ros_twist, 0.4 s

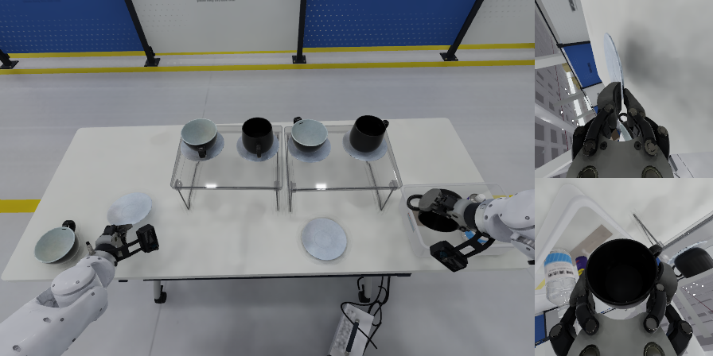R 471 -383 167, 53 7 -85, 51 77 38, 99. L 493 450 66, 85 11 -52, -52 -7 -85, 3. Camera 157 31 780, 57 1 -82, -1 -100 -2

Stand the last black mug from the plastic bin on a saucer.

right_twist: {linear: {x: -0.027, y: 0.063, z: 0.017}, angular: {x: 0.39, y: -0.15, z: -0.60}}
right_gripper: {position: 0.058}
left_twist: {linear: {x: -0.056, y: -0.106, z: -0.003}, angular: {x: 0.00, y: 0.01, z: -0.14}}
left_gripper: {position: 0.000}
